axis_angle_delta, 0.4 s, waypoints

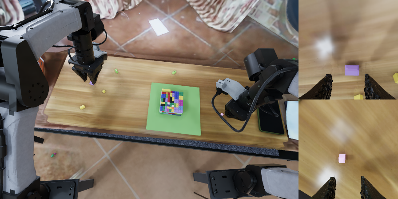R 221 -313 46, 1 1 -100, 61 -79 0, 30. L 385 196 26, -29 13 -95, -40 -92 -1, 38. Camera 55 -2 550, 41 -5 -91, -6 -100 3

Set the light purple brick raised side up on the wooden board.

right position: -0.3 0.0 0.0; rotation: -0.06 0.99 0.08 0.7; gripper: 2.9
left position: -0.5 -0.2 -0.8; rotation: 0.04 0.90 0.42 1.5; gripper: 3.7
